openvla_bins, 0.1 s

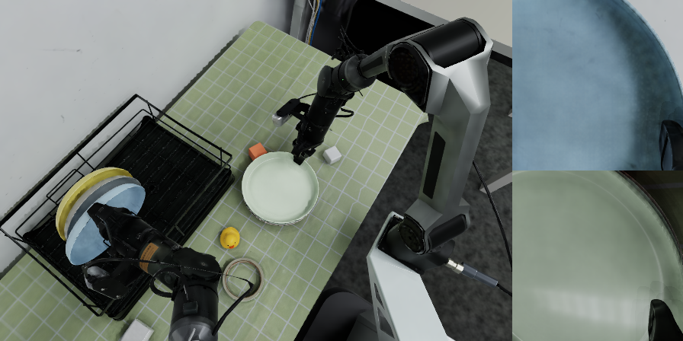R 110 -35 812, -22 62 75, 57 -55 62, 23. L -265 71 551, -82 -42 39, -11 -56 -82, 3. Camera 773, 2 -41 -91

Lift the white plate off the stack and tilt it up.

128 128 128 128 128 128 51 127 129 131 127 129 127 0
